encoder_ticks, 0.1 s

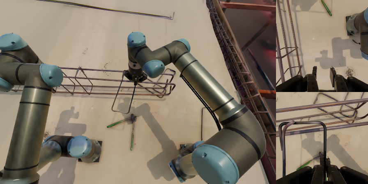R joints 124 -88 83 -86 -89 -137, 346 47 356, 0 1 -100, -14 -99 -1, 6. L joints 88 -121 102 -73 -88 -81, 268 485 399, 3 4 -100, -99 17 -2, 30. Camera -108 21 1030, 50 1 -86, 4 -100 1
3454,1046,2990,1071,1034,485,6,3055,675,3204,1214,1047,1127,30

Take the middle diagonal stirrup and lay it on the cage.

3454,1046,2990,1071,1034,485,0,3038,663,3189,1239,1048,1128,30
